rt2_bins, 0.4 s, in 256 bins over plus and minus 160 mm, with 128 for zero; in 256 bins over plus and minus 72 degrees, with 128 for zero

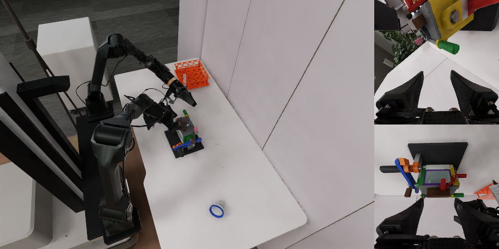R 325 -2 164, 63 1 -77, -2 100 1, 70. L 432 79 168, 39 -86 -32, 41 48 -78, 60. Camera 134 -627 959, 22 58 -78, 93 -36 0

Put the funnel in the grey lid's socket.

0 141 106 148 151 134 102 50 128 128 128 128 128 128 99
